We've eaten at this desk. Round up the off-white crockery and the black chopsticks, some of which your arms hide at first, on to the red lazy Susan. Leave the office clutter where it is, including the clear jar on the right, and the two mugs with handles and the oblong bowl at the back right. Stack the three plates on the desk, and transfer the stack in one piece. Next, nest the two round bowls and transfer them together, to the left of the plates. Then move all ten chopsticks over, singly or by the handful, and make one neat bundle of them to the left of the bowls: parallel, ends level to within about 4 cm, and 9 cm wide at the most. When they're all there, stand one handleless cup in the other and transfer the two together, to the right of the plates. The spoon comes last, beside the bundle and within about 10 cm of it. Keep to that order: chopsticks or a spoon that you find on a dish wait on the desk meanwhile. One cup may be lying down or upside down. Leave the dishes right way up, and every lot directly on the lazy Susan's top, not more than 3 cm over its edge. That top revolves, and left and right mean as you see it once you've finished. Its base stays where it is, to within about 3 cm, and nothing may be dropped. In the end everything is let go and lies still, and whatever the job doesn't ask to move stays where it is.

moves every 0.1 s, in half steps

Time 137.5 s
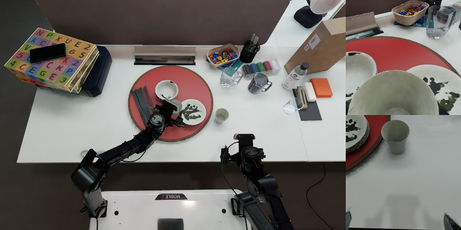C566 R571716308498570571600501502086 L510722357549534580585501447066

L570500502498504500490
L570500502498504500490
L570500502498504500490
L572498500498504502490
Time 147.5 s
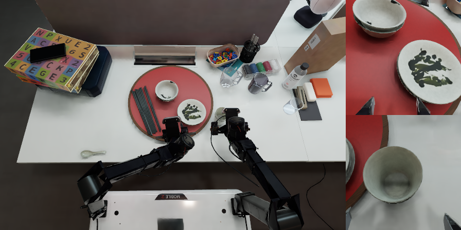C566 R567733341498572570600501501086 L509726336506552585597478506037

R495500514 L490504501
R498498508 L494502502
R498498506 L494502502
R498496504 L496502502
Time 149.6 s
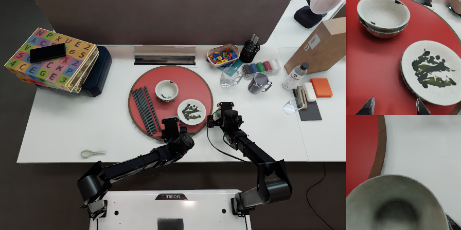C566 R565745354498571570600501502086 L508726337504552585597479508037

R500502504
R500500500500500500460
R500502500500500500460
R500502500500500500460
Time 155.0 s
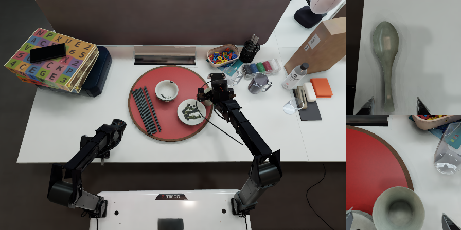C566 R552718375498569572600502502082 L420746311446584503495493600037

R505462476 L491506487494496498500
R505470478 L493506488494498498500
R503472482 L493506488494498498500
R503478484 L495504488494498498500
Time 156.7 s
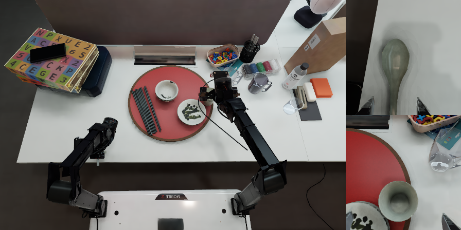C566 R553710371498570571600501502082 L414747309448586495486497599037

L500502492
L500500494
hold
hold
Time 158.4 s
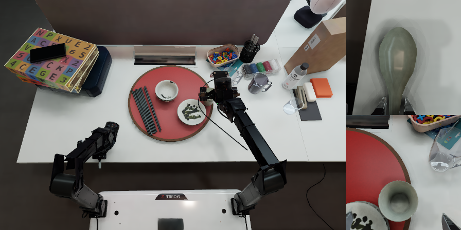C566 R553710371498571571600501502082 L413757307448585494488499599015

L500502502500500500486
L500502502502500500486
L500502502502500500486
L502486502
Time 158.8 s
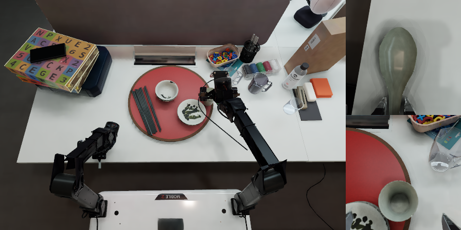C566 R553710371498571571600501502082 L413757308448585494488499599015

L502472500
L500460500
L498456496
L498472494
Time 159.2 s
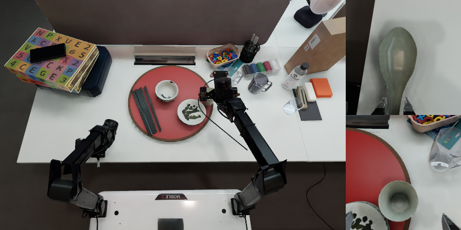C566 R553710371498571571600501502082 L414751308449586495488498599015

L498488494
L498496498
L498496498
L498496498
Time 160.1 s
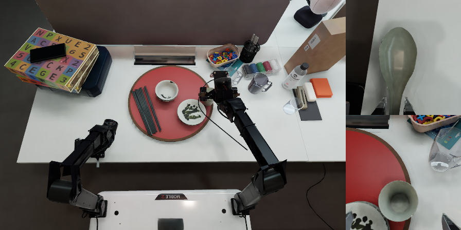C566 R553711370498571571600501502082 L414750308448586495488499599015

R518510463500500504500 L535494522500516502490
R525512447502502506500 L552494531500524500490
R527510445506502508500 L556496531498528500490
R527510441506502508500 L560494533498530502490
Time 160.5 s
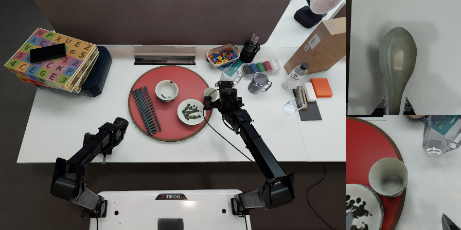C566 R557713361498571570600503500082 L423748313448586503502498600015

R525510441506500508500 L560494533498530502490
R527512441504500508500 L560494535498530502490
R527514441504500508500 L558494535498530502490
R525514443504500506500 L560496535498530502490
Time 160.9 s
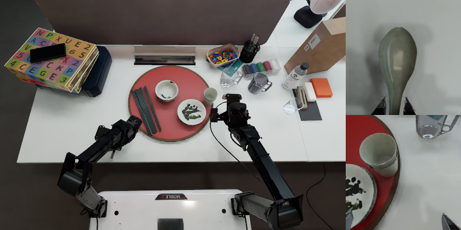C566 R563717348495570572600508499082 L436747321450586514524498597015

R523512447504500506500 L560496535500532502490
R519510453504500506500 L560494535500532502490
R516510457504500506500 L562494538500532502490
R514510465 L562494538500530502490
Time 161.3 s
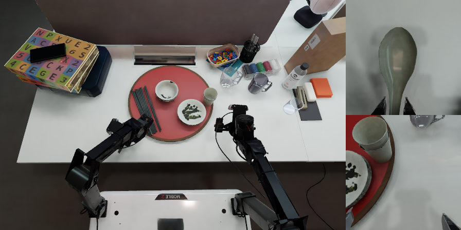C566 R568719338494568573599511498082 L448745327453585523543499590015

R512508469 L562494538500530502490
R509508474502498504500 L562494540500532500490
R509508476 L562494540500532500490
R507510478 L564494540500532502490
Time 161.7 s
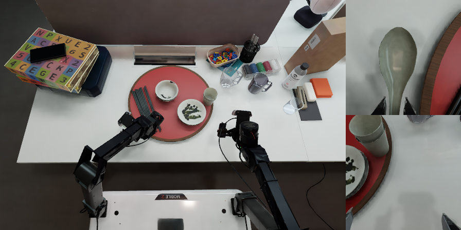C566 R570720333493567574599513497082 L460744334459585532560499580015

R505508480 L564496538500532502490
R505510482 L564496538500532502490
R505508484500498502500 L564496540500532500490
R505508484 L566496540502532500490
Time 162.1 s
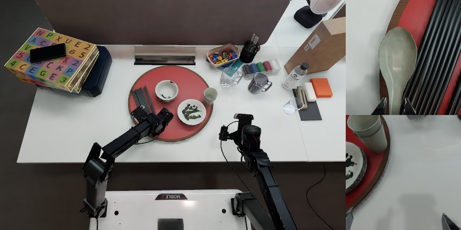C566 R571720331493567574599514497082 L471743341465585539574500567015

R503508484 L568498538500532500490
R503508484 L570502538500532500490
R503510484 L568504538500532498490
R503508486498498502500 L566508538500532498490
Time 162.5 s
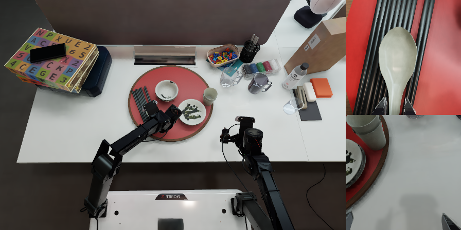C566 R572721328492566574599514497082 L483743348472585545586501551015

R503508488 L564510538500530498490
R500506492 L554514529500526498490
R498508494 L545516523500520498490
R498506496 L529522516500512498490
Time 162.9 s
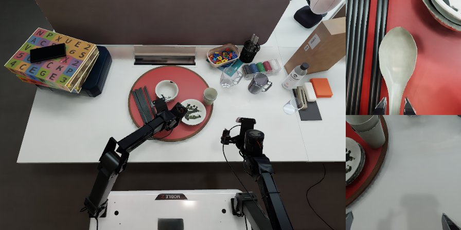C566 R573721327492567574599515497082 L491746352478585548592501539015

R498506498 L519528511500508496490
R498504498 L512528507
R498504498 L510528505
R498504498 L508516504
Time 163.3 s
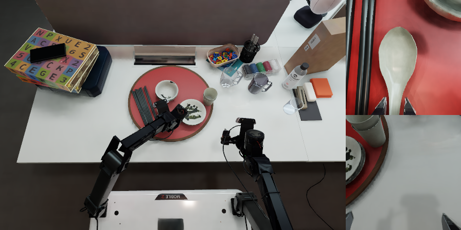C566 R573721327492567574599515498082 L492750352480585549593501536015

L508508504
L508502504502500496517
L508502504502500496517
L506502504500500498513
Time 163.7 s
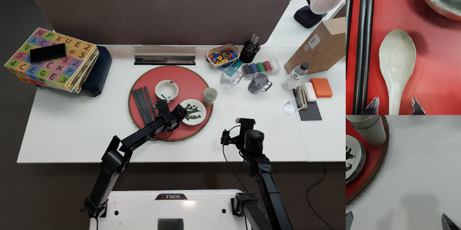C566 R572722327491567574599515498082 L493751353480585549593501536029

L506502504
L504482500
L500460498
L495438490
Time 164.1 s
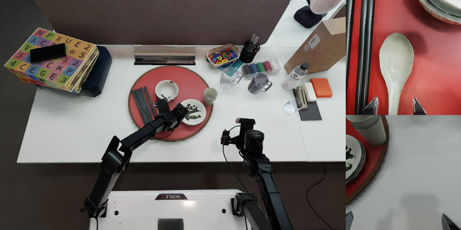C566 R572722327491567574599515498082 L493747353480585548593501536030

L491426483
L489432481
L493456486
L495466488
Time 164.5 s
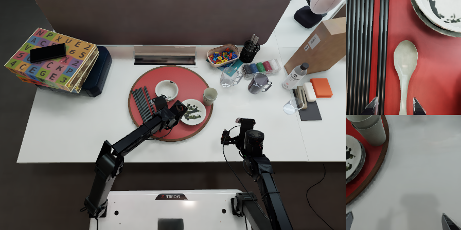C566 R572722327491567574599515498082 L491737350480585548593501536030

L495468490
L495464490
L494468492
L496474492
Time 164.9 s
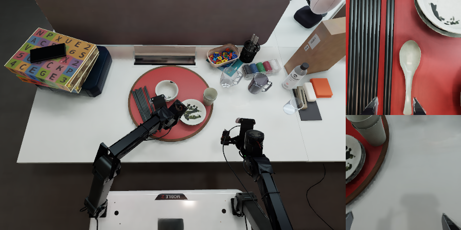C566 R572722327491567574599515498082 L490733349480585548593501536030

L496476494
L496478494
L496478496
L498478496
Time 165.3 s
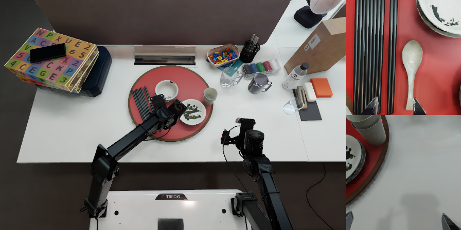C566 R572722327491567574599515498082 L489730348480585548593501536030

L498482496
L500486498
L500490500
L500492500
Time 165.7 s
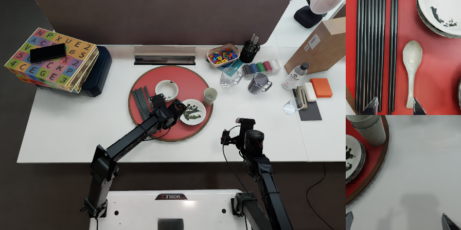C566 R572722327491567574599515498082 L489729347480585548593501536030

L500494500
L500494500
L500494500
L500494500
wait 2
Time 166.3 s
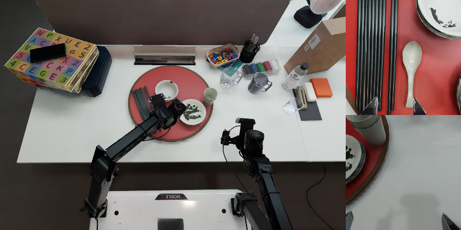C566 R572722327491567574599515498082 L489728347481585548593501536030

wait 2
L483478489504498492500
L467458476507496486500
L458436468511494479515
L452434465511494477515
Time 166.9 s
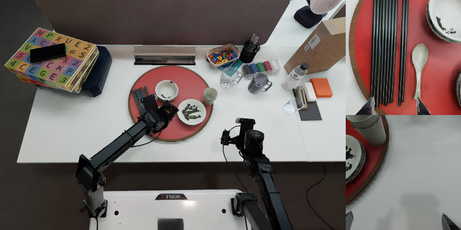C566 R572722327491567574599515498083 L482718342486584553592491538040

L450434463511494475520
L450434463509494474513
L452434461509494476518
L452436461509494476512
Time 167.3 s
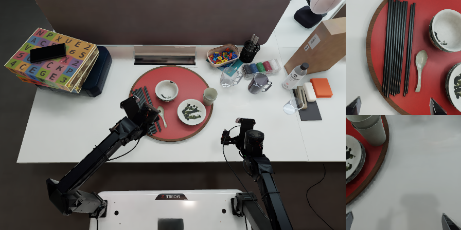C566 R572722327491567574599515498082 L472703334497580560587473541064

L450438459507496476517
L450438459507496476512
L450438459507496478515
L452440459507496478509
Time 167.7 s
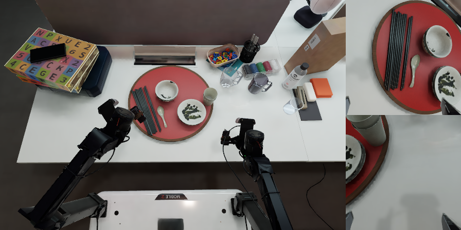C566 R572722327491567574599515498082 L461689327506575566580457542084

L452440459507496476505
L452436459507496476500
L454434461509496476500
L454436461507496476500
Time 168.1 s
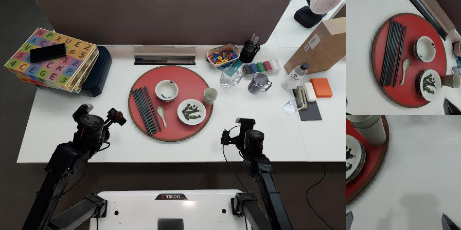C566 R572722327491567574599515498083 L450675319513569572570442543087

L460442466507498478500
L468448468505500482500
L487474483503504490500
L502496498498506496500
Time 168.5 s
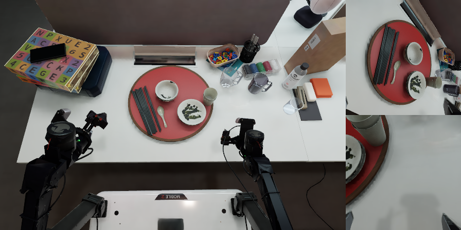C566 R572722327491567574599515498082 L444666313517564575562434542087

L508506506
L508504506
L508502506
L508502506
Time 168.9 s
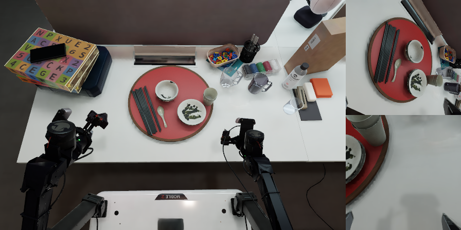C566 R572722327491567574599515498082 L444667313518565574562434542087

L506502506
L504500504
hold
hold
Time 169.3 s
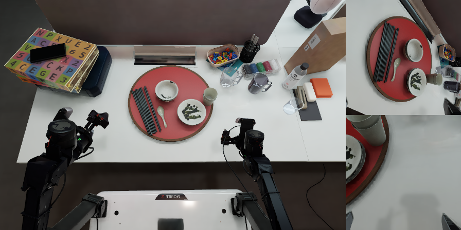C566 R572722327491567574599515498082 L445667314519565574563434541087

hold
hold
hold
hold
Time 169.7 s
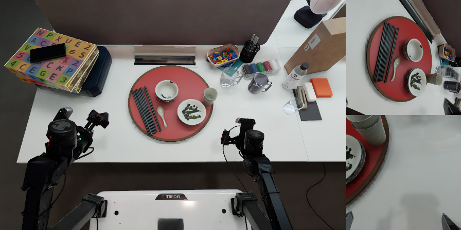C566 R572722327491567574599515498083 L445667314519565574563434541087

hold
hold
hold
hold
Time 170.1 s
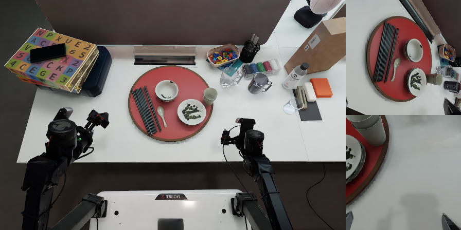C566 R572722327491567574599515498083 L445667314519565574563434541087

hold
hold
hold
hold
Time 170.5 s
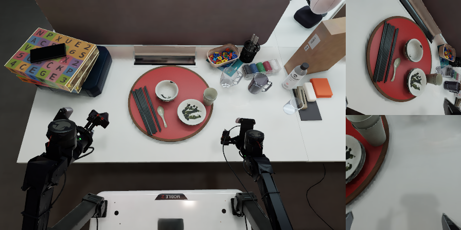C566 R572722327491567574599515498083 L445667314519565574563434541087

done
